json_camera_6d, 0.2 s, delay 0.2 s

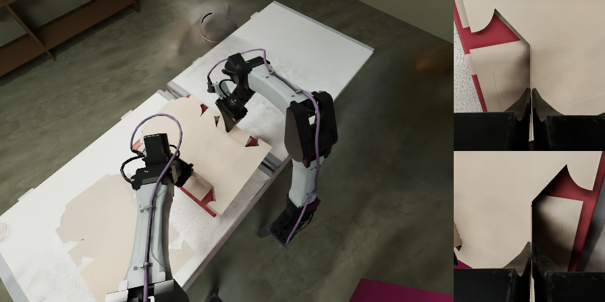R 4 -83 777, -48 49 73, 56 -46 69, 2. L -123 67 710, 4 -6 100, 56 -83 -8, 2. Camera 777, 0 -42 -91
{"right": {"position": [0.004, -0.083, 0.777], "rotation": [-0.672, -0.739, 0.051, 0.561, -0.463, 0.686], "gripper": 0.002}, "left": {"position": [-0.123, 0.067, 0.710], "rotation": [-0.830, -0.558, 0.000, 0.557, -0.827, -0.075], "gripper": 0.002}}

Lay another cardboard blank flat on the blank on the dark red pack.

{"right": {"position": [0.002, -0.076, 0.785], "rotation": [-0.667, -0.743, 0.062, 0.569, -0.454, 0.686], "gripper": 0.000}, "left": {"position": [-0.124, 0.073, 0.716], "rotation": [-0.819, -0.573, 0.022, 0.570, -0.818, -0.080], "gripper": 0.000}}
